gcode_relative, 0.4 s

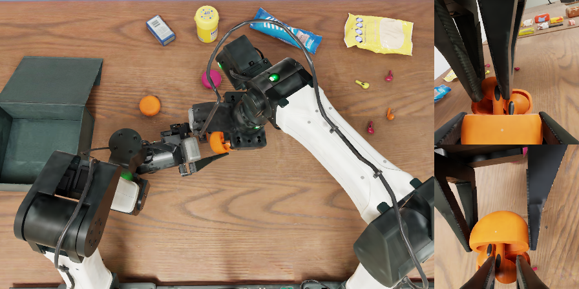R 306 2 174, 4 30 -95, 99 12 8, 15. L 299 20 146, 23 -97 -1, -94 -22 -25, 49. Camera 31 31 906, 33 -1 -94, -1 -100 1

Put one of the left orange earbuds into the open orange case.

T1 G91 G1 X2.8 Y1.8 Z-3.8 A0.3 B-0.5 C-0.3 S10.7
T2 G91 G1 X0.0 Y-0.3 Z0.1 A0.0 B-0.4 C-0.1 S37.8
